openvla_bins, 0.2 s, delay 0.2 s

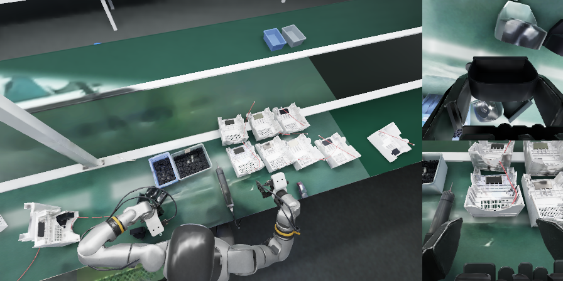R 239 169 874, -30 -41 86, 94 -29 19, 82. L -250 328 887, -2 43 90, -86 45 -23, 58. Camera 1031, 2 -42 -91

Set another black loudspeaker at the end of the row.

128 128 128 128 128 128 255 127 128 127 128 127 126 55
